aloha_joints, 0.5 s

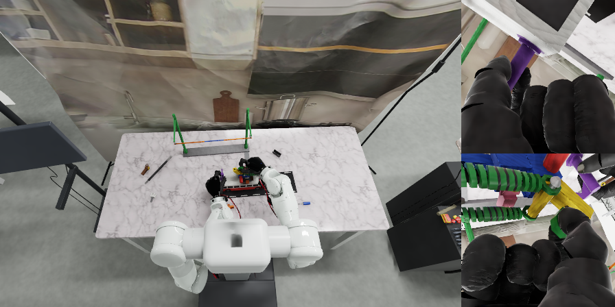R joints -92 -79 81 -110 -51 -10 34, 446 -33 204, -7 87 -49, -100 -5 6, 8, tips 11 -153 191, -3 -156 182, -12 -132 120, 20 -127 119, 24 -145 107. L joints 108 -94 -68 -93 59 20 37, 446 62 125, 76 -63 -18, 64 77 1, 12, tips -6 147 204, -3 161 189, -15 134 118, 3 130 110, 11 131 104. Camera -185 2 1382, 52 1 -85, -2 -100 -2
[1.889, -1.645, -1.181, -1.617, 1.024, 0.345, 0.644, 0.12, -0.006, 0.147, 0.204, -0.003, 0.161, 0.189, -0.015, 0.134, 0.118, 0.003, 0.130, 0.110, 0.011, 0.131, 0.104, -1.604, -1.383, 1.417, -1.927, -0.896, -0.169, 0.601, 0.08, 0.011, -0.153, 0.191, -0.003, -0.156, 0.182, -0.012, -0.132, 0.120, 0.020, -0.127, 0.119, 0.024, -0.145, 0.107]

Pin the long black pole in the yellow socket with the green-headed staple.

[1.889, -1.645, -1.182, -1.617, 1.024, 0.345, 0.645, 0.00, -0.006, 0.148, 0.204, -0.003, 0.161, 0.189, -0.015, 0.134, 0.118, 0.003, 0.130, 0.109, 0.011, 0.131, 0.104, -1.600, -1.365, 1.448, -1.943, -0.866, -0.177, 0.627, 0.00, 0.010, -0.153, 0.191, -0.003, -0.156, 0.182, -0.012, -0.132, 0.120, 0.020, -0.127, 0.119, 0.024, -0.145, 0.107]
